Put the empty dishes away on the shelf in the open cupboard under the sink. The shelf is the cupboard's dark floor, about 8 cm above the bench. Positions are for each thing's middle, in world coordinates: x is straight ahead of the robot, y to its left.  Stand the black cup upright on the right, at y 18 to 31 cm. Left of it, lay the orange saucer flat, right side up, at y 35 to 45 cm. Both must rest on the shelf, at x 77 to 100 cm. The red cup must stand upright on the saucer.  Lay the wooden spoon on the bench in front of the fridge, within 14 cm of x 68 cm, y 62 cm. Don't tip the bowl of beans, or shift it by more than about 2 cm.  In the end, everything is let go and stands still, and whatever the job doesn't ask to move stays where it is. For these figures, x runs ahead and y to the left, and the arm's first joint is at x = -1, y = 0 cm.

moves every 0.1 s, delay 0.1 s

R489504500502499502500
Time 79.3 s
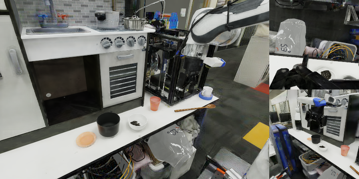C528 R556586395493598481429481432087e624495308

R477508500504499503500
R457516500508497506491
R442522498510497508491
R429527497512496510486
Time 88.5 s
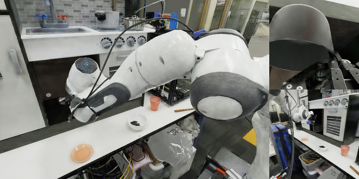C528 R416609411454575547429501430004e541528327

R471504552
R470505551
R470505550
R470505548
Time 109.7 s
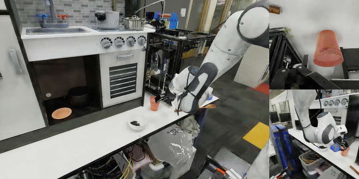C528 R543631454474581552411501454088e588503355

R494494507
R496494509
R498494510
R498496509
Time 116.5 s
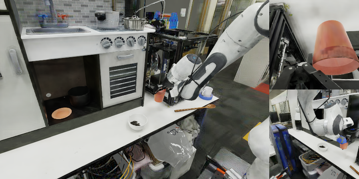C528 R539619463470581551413499451075e600501357

hold
hold
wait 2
R488499493501498500490
R477499488501497500490
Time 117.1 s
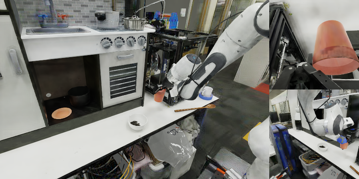C528 R539619464470581551413499451075e600501357

R458497478501494500490
R443495471501493501490
R433492465501491502490
R428491462501491502490
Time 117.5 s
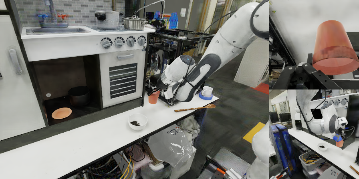C528 R526620457467581549417500444075e595502356

R427490461502491502490
R428490462502492502490
R427491462501492502490
R426492463501492502490
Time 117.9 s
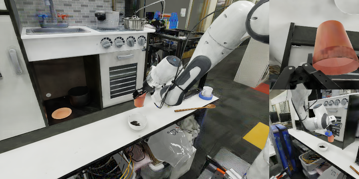C528 R502618444461580546425500434075e586502351

R427495466500492501490
R427497467500493501490
R426497468500493501490
R425497468500492501490
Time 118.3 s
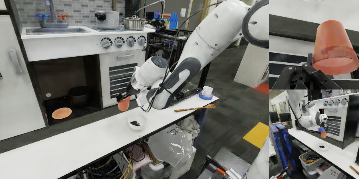C528 R479615430454579541433500426075e578503348

R424498469501492500490
R423498469501492500490
R421498468500492501490
R420498467500492501490
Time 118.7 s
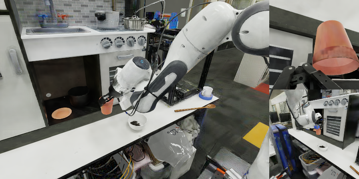C528 R457614418450578537441500419075e570507347

R421499475500493501490
R422501483501493500490
R427503497501495500490
R432504507501496500490
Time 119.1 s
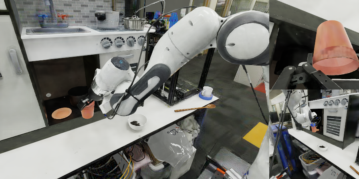C528 R437612408446578532448499415075e562512347

R436506518
R439507524
R440508529
R441508532
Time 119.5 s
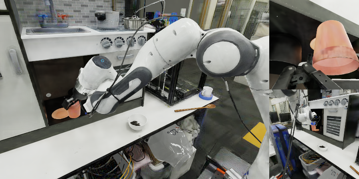C528 R417613409445578531451500413075e552524351

R443508533
R444507534
R455511528
R466515522
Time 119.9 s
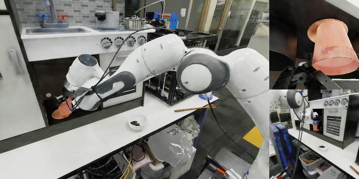C528 R403614416446578530451500413075e543538355

R479518514
R488518508
R493512504
R495505502
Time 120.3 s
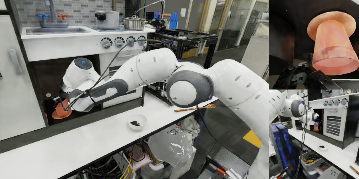C528 R398620420445578531451499413075e539550357

R496500501
R497499500
R498500499
hold
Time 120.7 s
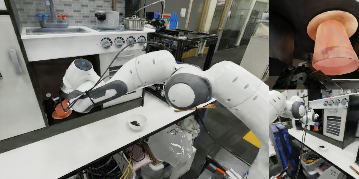C528 R397620420445577531451499413075e539552357

R500502500
R501502501
R501501502
R502500502
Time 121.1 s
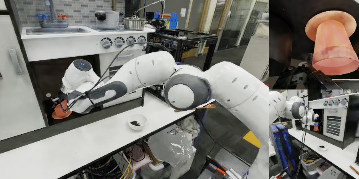C528 R396620420445577531451499413075e538552357

R501499501
R501499501
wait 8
R501500500500500500514
R501499500500500500513
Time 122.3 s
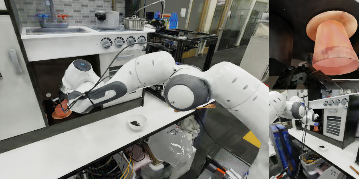C528 R396620420445577531451500413075e538552357

R501499500500500500513
R501500500500500500508
R507492497
R513485493
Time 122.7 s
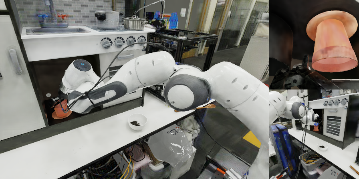C528 R396620420445577531451500413087e539552357

R520479489
R525475486
R536480481
R545486476
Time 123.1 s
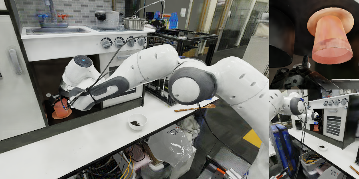C528 R398615419445577532452501412087e540546356

R556495473
R564500470497502500500
R573504475496507501500
R579506480494511502500
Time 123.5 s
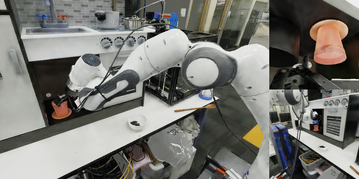C528 R410612414445577532451501413087e547531352

R589509490492518503500
R595512497490523504500
R599513502488527505500
R599513503487528506500
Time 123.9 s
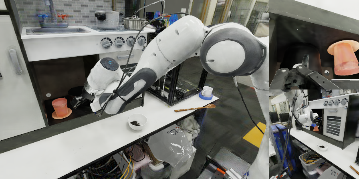C528 R433616416450578537436496423087e555518347

R597513503487529507500
R595513502487530507500
R592513501487530508500
R589513501487530508500
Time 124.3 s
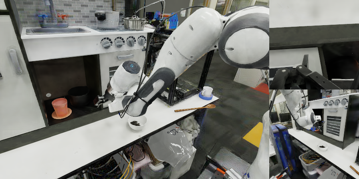C528 R461621423460581543416486447087e563510341

R588513502487529508500
R587513505487529508500
R585512507488529509500
R583512509488530509500
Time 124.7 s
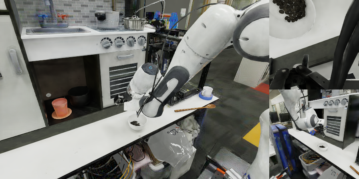C528 R488626429470585544405478477087e569505339

R582512512489530509500
R581511514489530509500
R580511518489530509490
R579511520489530509490
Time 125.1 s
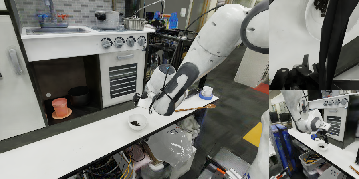C528 R515632435479588542404472510087e576502342

R577511522489530508485
R576511523489531508494
R574511524489530507487
R572512525489530507493
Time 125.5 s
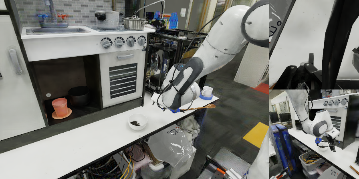C528 R541637444487592538415470543070e583501348

R571512528489529507487
R570513532489529507493
R570515535489529506487
R570518537489529506493
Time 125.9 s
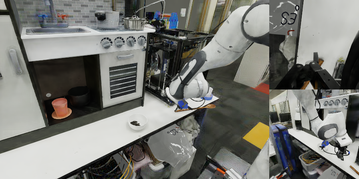C528 R566640452493595530436472572056e589502354

R567520538490528505488
R564521538490527505494
R553519534491524504492
R543517530493521504500
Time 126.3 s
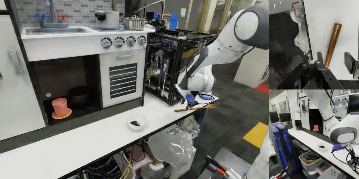C528 R588644461496598521460479589043e592505362

R523513522496514503500
R507510515498508502500
R497507509499504502500
R494505506499503502500
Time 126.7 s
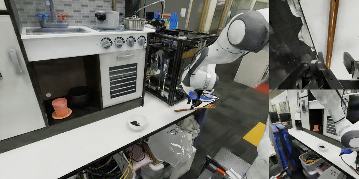C528 R598647466497598517472483594040e593509367

R494503505500502502500
R494503505
R495503504
R497503502
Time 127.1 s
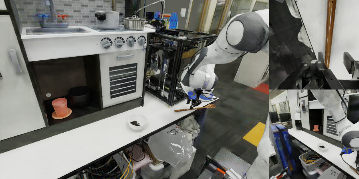C528 R597648467497599517473483595040e593509368

R499502501
hold
hold
hold
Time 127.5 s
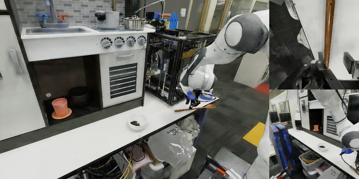C528 R596649468496599517474483595040e593510369

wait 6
R500502501
R500505501
R500507502
R501509503
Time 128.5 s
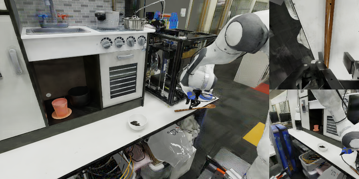C528 R596649468496599517474483595040e593510369

R502511504
R502512505
R502513506
R502513507
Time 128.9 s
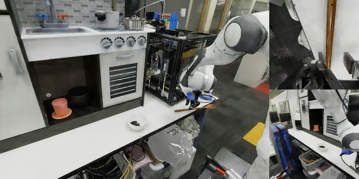C528 R596651468495599516475484595040e593511370

R502512507
R503512507
R503511506
R503510505
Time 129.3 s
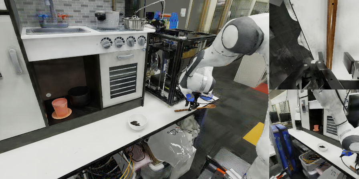C528 R596653468496599516476484596040e592513372

R502510505
R502509505
R502509504
R502509504
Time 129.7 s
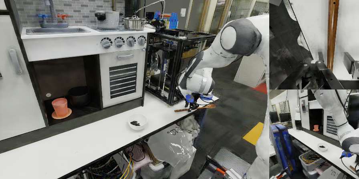C528 R596655468495599516476484596041e592514373

R503510504
R500500500500500500500
hold
hold
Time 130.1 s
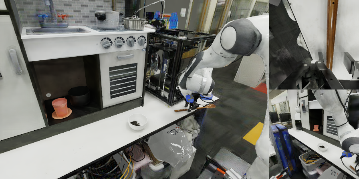C528 R596655469495599516476483596041e592514373

hold
R500502500500500500484
R500504500500500500484
R500506500500500500479
R500505498500499500489
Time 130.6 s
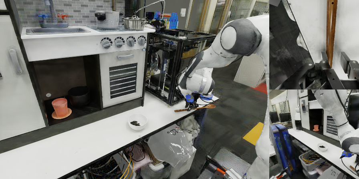C528 R596655469495599516476483596027e592514373

R500505499500499500476
R501505499500499499482
R501505499500499499483
R501504499500499499488
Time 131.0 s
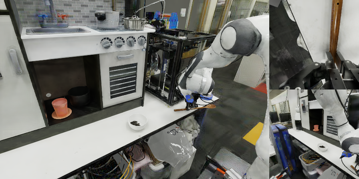C528 R596655469495599516477483596013e592514374

R503496492500499499488
R505489485500498499488
R505475478501497499490
R504461471501496499490
R499446472502494499490
R493437472502493500490
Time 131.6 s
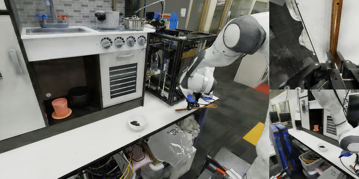C528 R597651466495598517474483595013e593511370

R489440473501494501490
R489446475500495502490
R494464478499497502490
R498479483
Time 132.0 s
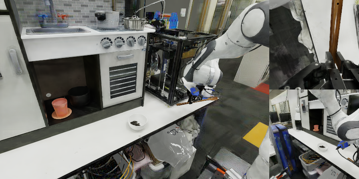C528 R594637462494598519468480593013e596503359

R501491486
R502496489
R502497491
R502496493
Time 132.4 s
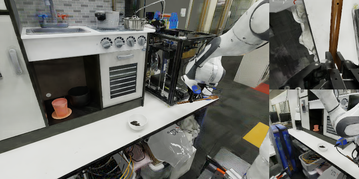C528 R593633460492598518467480592013e598500354

R501495494
R500495495
R500496497
R500498498
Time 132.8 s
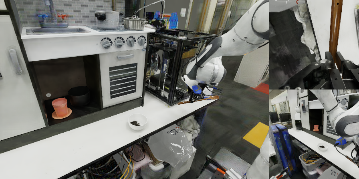C528 R594632458493598517467481593013e599500353

hold
hold
R500502501
R500501502
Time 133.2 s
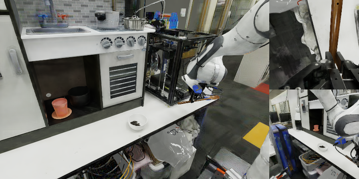C528 R594632458493598517467481593013e599499352

R500501502
R500501502
R500501502
R500501502
R500501502
R500501502
R500501502
R500501502
R500501502
R500501502
R500501502
R500501502
R500501502
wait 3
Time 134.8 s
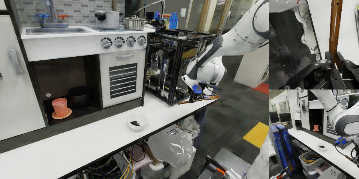C528 R594632458493598517467481593013e599500353

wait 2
R488499494501499500490
R476500487501498500490
R456500476502496501490
R442500465502494501490
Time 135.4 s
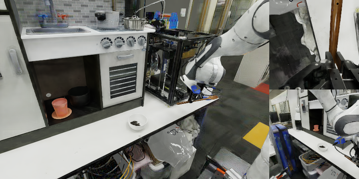C528 R590633457493598517466482592013e598499352

R431498455503493502490
R426496450503492502490
R425494447503492502490
R426494447503492503490
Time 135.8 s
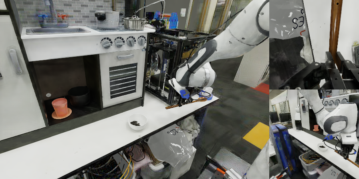C528 R569634447491598518459480589013e595498348

R427494448504492503490
R428495449504493503490
R429495449503493503490
R428496450503492503490
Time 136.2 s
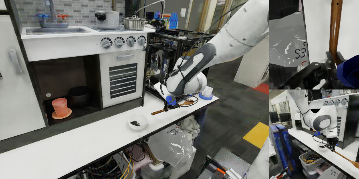C528 R545634433488597519452478585013e593497343

R429496451503492503490
R429496453503492502490
R429497454503493502490
R427498456503493502490
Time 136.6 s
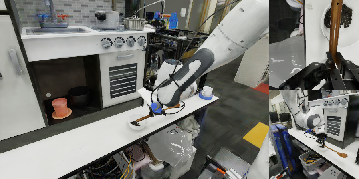C528 R521633417484597520445475580013e589497339

R425500459503493502490
R423502461502492502490
R422503462502492502490
R422504463502492502490
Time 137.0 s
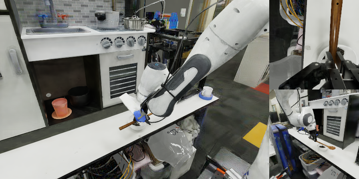C528 R499632402481596520439472574013e583498337

R421504463503492501490
R421505463503493501490
R421505462502493500490
R421505462502493500490
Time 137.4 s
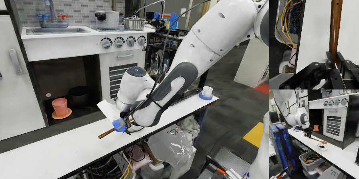C528 R475632389476595521434468568013e573502335

R421505463502492499490
R420505463502492499490
R419505463502492499490
R418505463503493500490
